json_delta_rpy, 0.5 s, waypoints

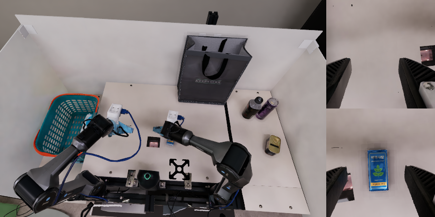R 266 -56 222, 39 -8 -92, -15 -99 2, 78. L 243 194 295, 41 -4 -91, -14 -99 -2, 64. Camera -131 -11 1084, 53 0 -85, 5 -100 3

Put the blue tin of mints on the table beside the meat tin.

{"right": {"position": {"x": -0.8, "y": -1.7, "z": -17.4}, "rotation": {"roll": 0.4, "pitch": 0.2, "yaw": 0.4}, "grip": 0.80}, "left": {"position": {"x": -2.0, "y": -0.3, "z": 0.5}, "rotation": {"roll": 0.0, "pitch": 0.3, "yaw": 0.2}}}
